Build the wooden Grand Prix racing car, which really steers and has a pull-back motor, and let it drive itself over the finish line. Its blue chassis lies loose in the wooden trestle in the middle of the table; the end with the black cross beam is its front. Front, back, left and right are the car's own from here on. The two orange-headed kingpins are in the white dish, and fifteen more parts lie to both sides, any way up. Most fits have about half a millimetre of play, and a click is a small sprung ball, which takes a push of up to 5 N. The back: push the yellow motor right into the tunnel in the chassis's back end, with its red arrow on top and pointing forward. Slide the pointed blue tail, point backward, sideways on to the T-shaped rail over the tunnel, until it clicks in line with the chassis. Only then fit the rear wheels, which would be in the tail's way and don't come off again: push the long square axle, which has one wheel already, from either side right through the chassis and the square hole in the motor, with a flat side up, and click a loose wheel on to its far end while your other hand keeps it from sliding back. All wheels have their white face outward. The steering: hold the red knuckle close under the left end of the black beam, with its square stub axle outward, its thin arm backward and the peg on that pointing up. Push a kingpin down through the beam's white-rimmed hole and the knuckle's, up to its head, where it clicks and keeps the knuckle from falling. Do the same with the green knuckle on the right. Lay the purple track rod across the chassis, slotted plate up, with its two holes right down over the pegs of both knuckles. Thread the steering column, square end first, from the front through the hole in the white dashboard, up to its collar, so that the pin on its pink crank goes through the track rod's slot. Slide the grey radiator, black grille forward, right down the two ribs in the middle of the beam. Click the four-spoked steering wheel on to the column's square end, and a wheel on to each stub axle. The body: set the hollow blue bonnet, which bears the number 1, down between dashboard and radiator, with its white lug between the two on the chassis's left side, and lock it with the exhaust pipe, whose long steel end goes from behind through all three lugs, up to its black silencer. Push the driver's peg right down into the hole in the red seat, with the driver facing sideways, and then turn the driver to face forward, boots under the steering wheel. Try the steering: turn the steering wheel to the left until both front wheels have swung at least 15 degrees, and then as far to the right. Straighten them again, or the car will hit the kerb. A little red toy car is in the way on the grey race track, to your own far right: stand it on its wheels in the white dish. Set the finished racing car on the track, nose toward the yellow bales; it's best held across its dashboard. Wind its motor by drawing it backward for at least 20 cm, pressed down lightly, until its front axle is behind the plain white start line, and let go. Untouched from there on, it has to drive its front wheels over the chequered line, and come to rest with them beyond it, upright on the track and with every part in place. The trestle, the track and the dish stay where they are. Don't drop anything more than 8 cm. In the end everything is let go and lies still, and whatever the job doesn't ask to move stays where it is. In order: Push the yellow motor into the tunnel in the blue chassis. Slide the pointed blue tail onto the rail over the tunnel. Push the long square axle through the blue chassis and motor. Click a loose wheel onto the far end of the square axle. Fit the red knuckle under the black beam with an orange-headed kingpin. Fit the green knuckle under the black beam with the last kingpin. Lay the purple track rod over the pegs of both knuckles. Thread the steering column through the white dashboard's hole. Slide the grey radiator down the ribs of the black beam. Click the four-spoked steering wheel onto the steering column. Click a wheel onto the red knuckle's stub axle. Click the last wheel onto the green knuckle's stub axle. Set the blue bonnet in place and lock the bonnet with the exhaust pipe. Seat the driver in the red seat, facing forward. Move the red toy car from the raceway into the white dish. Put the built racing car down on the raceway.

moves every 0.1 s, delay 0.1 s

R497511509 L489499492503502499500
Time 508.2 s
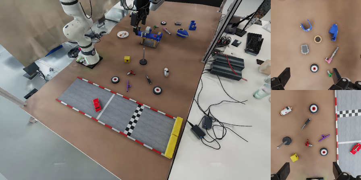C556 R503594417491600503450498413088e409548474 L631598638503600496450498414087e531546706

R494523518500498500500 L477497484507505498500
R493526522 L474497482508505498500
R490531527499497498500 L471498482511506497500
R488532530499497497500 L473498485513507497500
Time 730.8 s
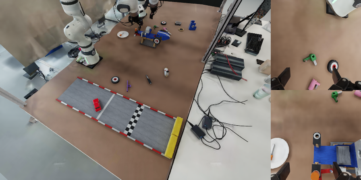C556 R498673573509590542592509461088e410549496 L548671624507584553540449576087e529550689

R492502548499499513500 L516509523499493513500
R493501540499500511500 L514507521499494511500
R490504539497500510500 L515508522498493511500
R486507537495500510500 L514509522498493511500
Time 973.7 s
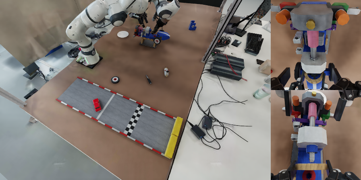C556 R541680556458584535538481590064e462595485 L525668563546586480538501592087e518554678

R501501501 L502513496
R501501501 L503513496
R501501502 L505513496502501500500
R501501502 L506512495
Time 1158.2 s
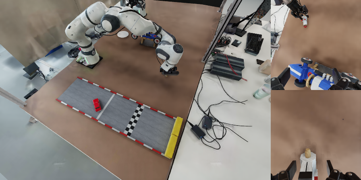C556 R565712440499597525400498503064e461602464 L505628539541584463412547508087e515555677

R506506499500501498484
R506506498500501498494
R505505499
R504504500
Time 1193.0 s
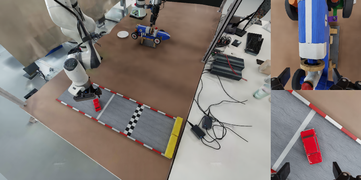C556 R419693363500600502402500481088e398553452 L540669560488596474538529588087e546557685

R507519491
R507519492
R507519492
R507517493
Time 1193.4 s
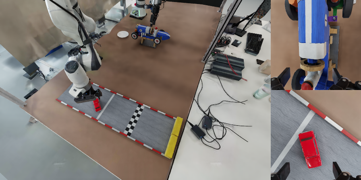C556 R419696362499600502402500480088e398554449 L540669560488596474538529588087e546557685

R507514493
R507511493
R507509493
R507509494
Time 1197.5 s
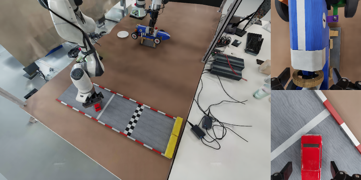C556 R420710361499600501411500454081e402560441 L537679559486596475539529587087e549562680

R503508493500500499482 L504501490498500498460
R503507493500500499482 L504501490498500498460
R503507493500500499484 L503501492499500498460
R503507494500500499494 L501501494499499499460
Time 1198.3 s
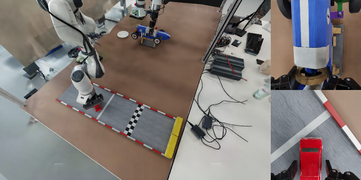C556 R421712360500600501411501454062e401562438 L538679557488595473539530587063e550563679

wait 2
R500498501
R500498501
R500498501
R500498501
R500498501500500500460
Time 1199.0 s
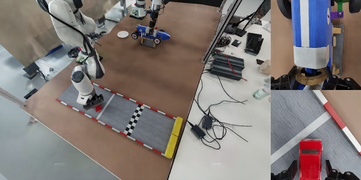C556 R421712359500600501411501454062e402562438 L538679557488595473539530587063e550563679

R500498501500500500460
R500498501500500500460
R500498501500500500460
R500499501500500500460
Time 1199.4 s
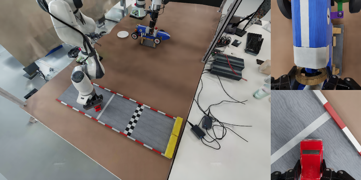C556 R421712359500600501411501454045e402562438 L538679557488595473539530587063e550563679

R500499501500500500460
R500499501500500500460
R500499501
R500499501
R500499501
R500499502
R500499502
R499499502
R499500502
R499500502
R499500502
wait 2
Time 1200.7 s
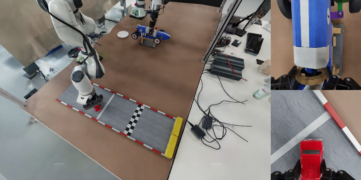C556 R421712360500600501411501454045e401562438 L538679557488595473539530587063e549563679

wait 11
L500501500506500497490
L499501501512500495490
L499501502517500492490
L499501502520501491490
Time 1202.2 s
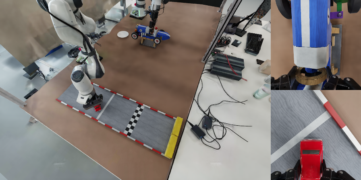C556 R421712360500600501411501454045e401562438 L538679557492598480539522589063e548563677

L499501502521501491490
L499501502521500492490
L499501501521500492490
L499501501522500492490
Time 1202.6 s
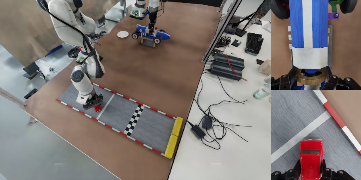C556 R421712360500600501411501454045e401562438 L538679558502600499541500591063e544567669

L500501501522500492490
L501501500522500493490
L501501500517499496490
L501501500511499499490
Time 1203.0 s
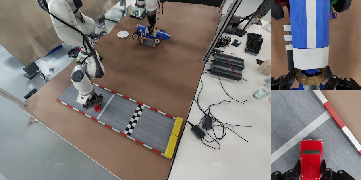C556 R421712360500600501411501454045e401562438 L538679558511598519540478589063e541573660

L501501500506499501490
L501501499503500502490
hold
hold
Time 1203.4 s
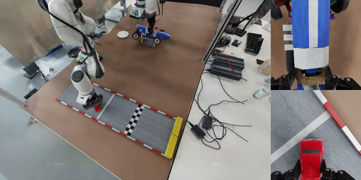C556 R421712360500600501411501454045e401562438 L539679558512597523539474589063e540577657

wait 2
L499501499495501505490
L498502499489501507490
L498502499484501510490
L497502499480501512490
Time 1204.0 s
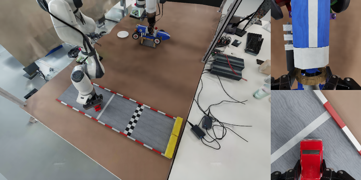C556 R421712360500600501411501454045e401562438 L539679558510598518539479590063e541575660

L497502500478501513490
L497502500477502513490
L497502500476502512490
L496501500476502512490
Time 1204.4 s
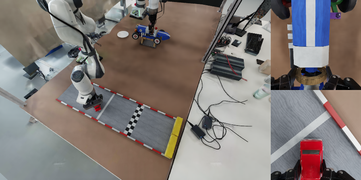C556 R421712360500600501411501454045e401562438 L539679557500600500539500592063e545568669

L496501499476502511490
L496501500477502511490
L496501500477502511490
L495501500477502512490
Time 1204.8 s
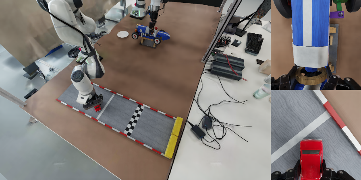C556 R421712360500600501411501454045e401562438 L539679557492597479538523589063e548563677

L495501501478502512490
L495501501478502511490
L495500501478502511490
L495500501479502512490
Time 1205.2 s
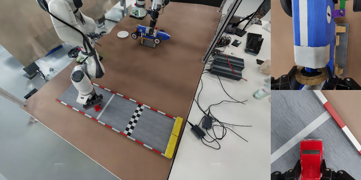C556 R421712360500600501411501454045e401562438 L539679556484590459536544582063e554563683

L495500501479502512490
L495500501479502512490
L496500500479502512490
L497500500479502511490
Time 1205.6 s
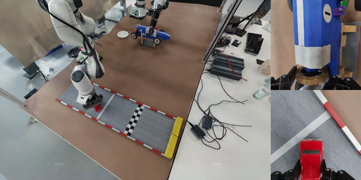C556 R421712360500600501411501454045e401562438 L538678556476578442531563571063e563568686

L497501500485502508490
L497501501490502506490
L497501501495502503490
L497501501498502501490
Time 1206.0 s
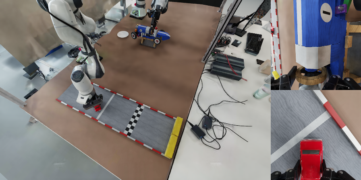C556 R421712360500600501411501454045e401562438 L538678556471568433527573563063e571575688

L497501501
L497501501
L497501501
L497501501
L497502502506502497490
L496502503513502494490
L496502503518502491490
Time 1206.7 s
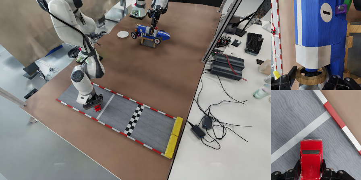C556 R421712360500600501411501454045e401562438 L538678556471569434527573563063e570574688

L496503504523501490490
L497503505525500489490
L498503506525500488490
L499503508525500488490
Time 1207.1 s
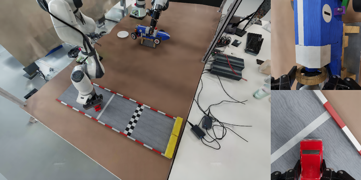C556 R421712360500600501411501454045e401562438 L538678555476582449534557575063e561567685

L500504509524499489490
L501503508524499490490
L501503507523499491490
L499503505517500494490
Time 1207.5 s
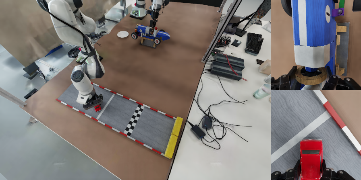C556 R421712360500600501411501454045e401562438 L539679556487594469539534586063e551563681

L498502503510500497490
L498502502505500499490
L498502503
L499502503
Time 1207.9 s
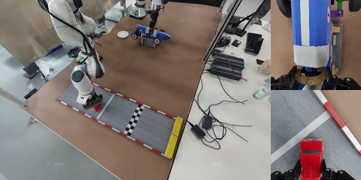C556 R421712360500600501411501454045e401562438 L539679556490596475539527588063e548562678

L498502503
L498502503
L498502503
L497502503497500502490
L496502503493500504490
L497502502490500506490
L498502502488501507490
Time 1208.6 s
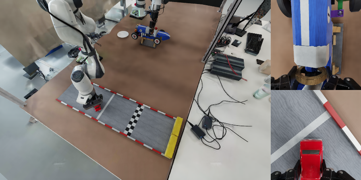C556 R421712360500600501411501454045e401562438 L538679556489595472538530587063e548562679

L498502503491501506490
L498502503493501505490
L497501502496501504490
L497501501497502503490
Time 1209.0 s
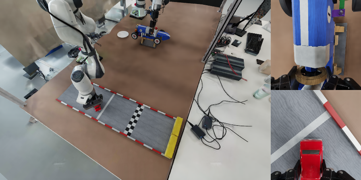C556 R421712360500600501411501454045e401562438 L539679556487593466537536585063e550562681

L497501501498502503490
L497501501498502503490
L497501502498502503490
L497501502498502503490
L496501502503501501490
L495502503508501499490
L497502503511501497490
L498502503514501496490
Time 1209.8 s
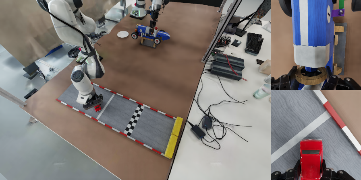C556 R421712360500600501411501454045e401562438 L539679556488594470538533586063e549562680

L498502503511501497490
L498502503507500498490
L498502502504500499490
L498502502
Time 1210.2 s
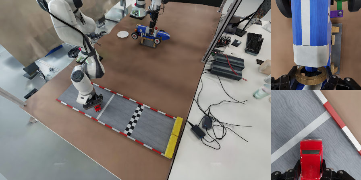C556 R421712360500600501411501454045e401562438 L539679556490597477539525589063e547562678

L498502502
L498501502
L498501502
L498502502
L496501502497501502490
L495501502492501505490
L496501502488501507490
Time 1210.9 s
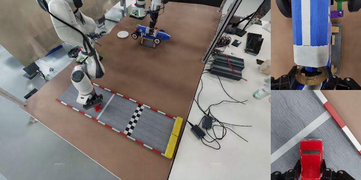C556 R421712360500600501411501454045e401562438 L539679556490597476539526588063e548562678

L497501502486501508490
L498501502489501507490
L497501501492501505490
L497501502496502504490
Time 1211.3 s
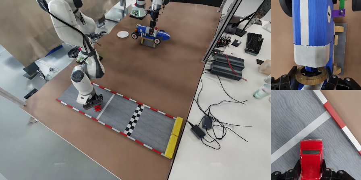C556 R421712360500600501411501454045e401562438 L539679556487593466537536585063e550562680

L497501502497502503490
L497501502498502503490
L497501502498502503490
L497501502498501503490
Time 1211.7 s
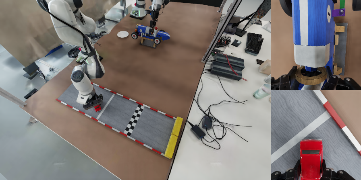C556 R421712360500600501411501454045e401562438 L539679556486593466537537585063e550562681

L497501502498501503490
L498501501499501501490
L499500499500500500490
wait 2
R502485499 L499500499500500500524
R504470498 L499500499500500500524
R504467498 L499500499500500501524
